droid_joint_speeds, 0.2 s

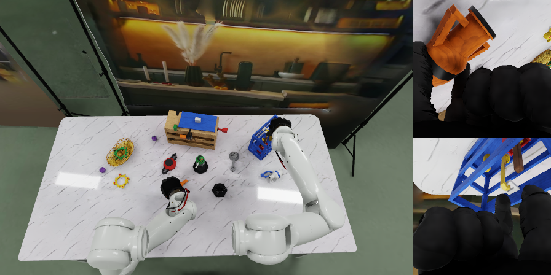R joints -64 -31 63 -97 -39 28 43, 532 -391 206, 23 48 -85, -73 66 17, 22, tips 1 -130 191, 5 -172 192, 10 -130 121, 20 -128 110, 29 -125 98. L joints 101 -74 -42 -109 132 46 -65, 314 109 38, 1 3 -100, 82 58 2, 41, tips -49 129 184, -47 192 185, -16 137 116, -2 136 108, 9 134 100. Camera -108 -41 1298, 50 -2 -87, -4 -100 0

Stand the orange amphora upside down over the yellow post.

[0.00, 0.00, 0.00, 0.00, 0.00, 0.00, 0.00, 0.73, 0.000, 0.000, 0.000, 0.000, 0.000, 0.000, 0.000, 0.000, 0.000, 0.000, 0.000, 0.000, 0.000, 0.000, 0.000, 0.13, -0.11, -0.14, -0.27, 0.20, -0.32, -0.10, 1.00, 0.000, 0.000, 0.000, 0.000, 0.000, 0.000, 0.000, 0.000, 0.000, 0.000, 0.000, 0.000, 0.000, 0.000, 0.000]
